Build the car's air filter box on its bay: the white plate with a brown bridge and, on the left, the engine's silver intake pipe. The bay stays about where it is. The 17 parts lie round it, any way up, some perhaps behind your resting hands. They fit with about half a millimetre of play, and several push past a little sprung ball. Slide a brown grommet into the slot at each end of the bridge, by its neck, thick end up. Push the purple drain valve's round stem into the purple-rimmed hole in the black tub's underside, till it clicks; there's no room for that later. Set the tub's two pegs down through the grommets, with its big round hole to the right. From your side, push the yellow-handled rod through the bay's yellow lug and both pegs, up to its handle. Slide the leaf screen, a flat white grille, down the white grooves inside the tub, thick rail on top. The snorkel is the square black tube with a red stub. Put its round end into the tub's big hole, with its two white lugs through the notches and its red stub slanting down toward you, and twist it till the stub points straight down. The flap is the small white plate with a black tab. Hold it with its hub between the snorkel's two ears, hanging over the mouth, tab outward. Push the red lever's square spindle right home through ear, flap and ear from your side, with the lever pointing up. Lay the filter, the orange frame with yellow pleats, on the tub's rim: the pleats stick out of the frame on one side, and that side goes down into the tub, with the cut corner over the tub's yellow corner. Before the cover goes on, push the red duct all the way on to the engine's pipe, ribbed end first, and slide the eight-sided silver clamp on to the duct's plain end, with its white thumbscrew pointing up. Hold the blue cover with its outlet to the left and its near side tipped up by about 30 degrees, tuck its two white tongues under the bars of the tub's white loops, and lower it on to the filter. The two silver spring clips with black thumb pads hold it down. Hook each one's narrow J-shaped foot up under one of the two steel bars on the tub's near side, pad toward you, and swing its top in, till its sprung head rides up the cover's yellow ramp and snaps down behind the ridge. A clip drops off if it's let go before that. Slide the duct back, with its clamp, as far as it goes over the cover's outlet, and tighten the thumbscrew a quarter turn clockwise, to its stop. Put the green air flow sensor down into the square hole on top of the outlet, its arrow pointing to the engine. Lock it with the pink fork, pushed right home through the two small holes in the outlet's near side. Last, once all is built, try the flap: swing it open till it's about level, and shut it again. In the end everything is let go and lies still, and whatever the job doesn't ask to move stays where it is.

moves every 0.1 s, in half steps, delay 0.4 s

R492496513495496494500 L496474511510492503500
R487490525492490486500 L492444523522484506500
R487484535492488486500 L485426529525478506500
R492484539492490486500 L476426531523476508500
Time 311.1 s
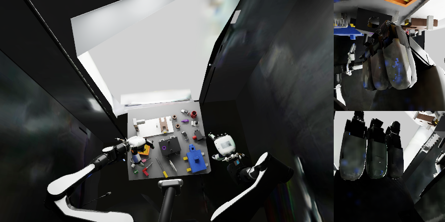C564 R561771326426566514513534407096 L468776314580540455537525589099

R496486541492492486500 L465436534520478510500
R496484541493492488500 L463440533518478511500
R496486541493492490500 L463452531514482509500
R497488542493492490500 L468460527510486507500
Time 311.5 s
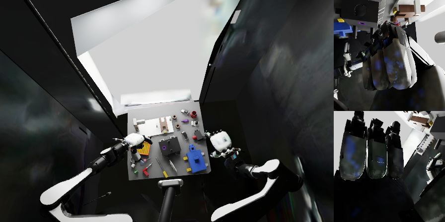C564 R557771330430571504521526406096 L466768318581550469528515595099

R501488542493494490500 L459462531508486507500
R505486539494496492500 L451460537506486508500
R507488530496498491500 L459462536502486503500
R510486530496498491500 L453466543501488504500
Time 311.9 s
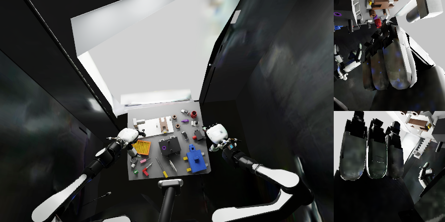C564 R555768337435576496528519406096 L460758325580558485515505599099

R510482533492498493500 L448468547503492510500
R511484532495498494500 L457472543502492506500
R515484529495498494500 L459480541499496508500
R516484528491498492500 L450484543495498514500
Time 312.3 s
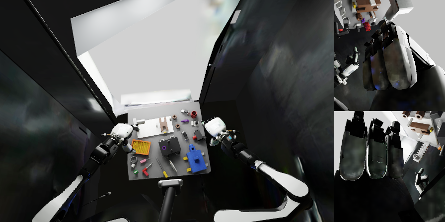C564 R555766343440579490533514407096 L452752330576565492508502600099

R515482526492500493500 L451486542495496514500
R519478528492500493500 L450490543490498517500
R525476529490498490500 L447500543485502524500
R517482522492500496500 L467498533491500514500
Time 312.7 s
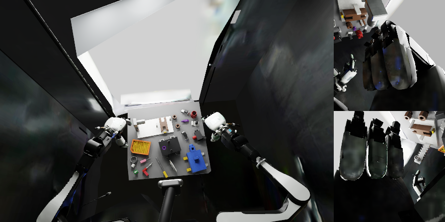C564 R556762349444581484536507407096 L440749339568573494505504600099

R518480517489500496500 L492498516
R525476516484498492500 L501500502
R526468518484498492500
R524472512484498492500
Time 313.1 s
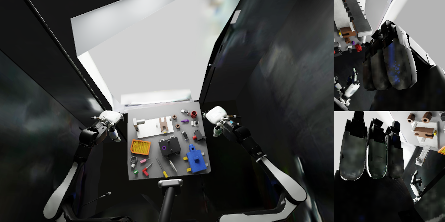C564 R559757354447583480537502407096 L430748346558581489503511599099

R519478508485498494500
R515482504488498497500
R514486502489498496500
R513488500489500496500
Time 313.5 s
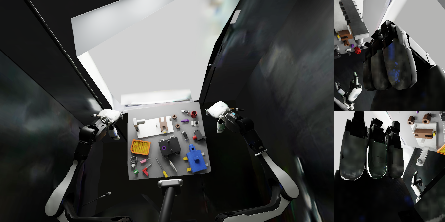C564 R563752356452583470539489408096 L430748346558581489503511599099

R513488500490500497500
R510488500490498497500
R510490500492498496500
R508496501
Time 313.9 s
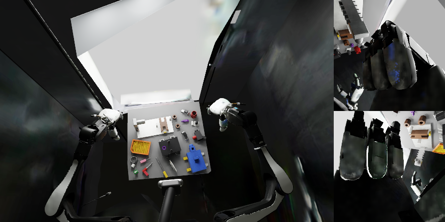C564 R566749356455581463540481410096 L431748346558581489503511599099

R506502501
R507504500
R507504500
R506502501
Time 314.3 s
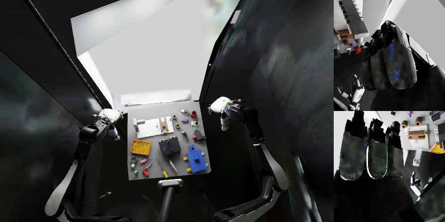C564 R567747356457580459541476412096 L431748346558580489503511599099

R506502501
R506502501
R507502500
R507502500
R504502499
R504502499
R504502499
R504502499
R504502499
R506502501
R503502500
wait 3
L529504508498502501500
L558510517
L551508514501506504500
L561508514503512508500
L566510518506510511500
L563510517506510511500
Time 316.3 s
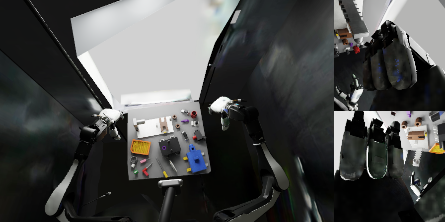C564 R567747356457580459541476412096 L434749347559580490501512599099

L572510519505516514460
L577512519506516515460
L572514519506514515460
L573516517506516515468
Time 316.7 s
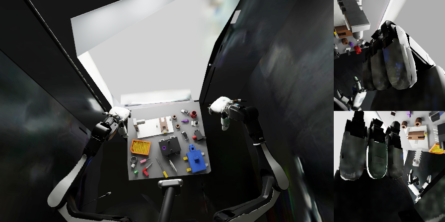C564 R567747356457580458541476412096 L443750350555583489505510599099

L574518522506514515481
L562516519505510514492
L564518519505512514500
L568520521506514515500
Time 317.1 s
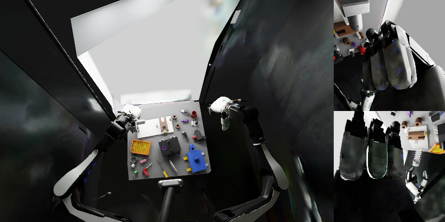C564 R567747356457580458541476412096 L455752354547588489512506599055

L562520519505512514500
L569520518505512514500
L573522520506512515500
L568522517505512514500
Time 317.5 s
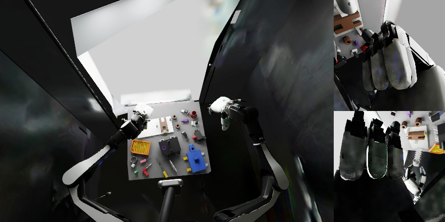C564 R567747356457580458541476412096 L469756358536593490520502598041

L570524517505514514500
L570528520506514515500
L563526517505512514500
L566530518505514514500
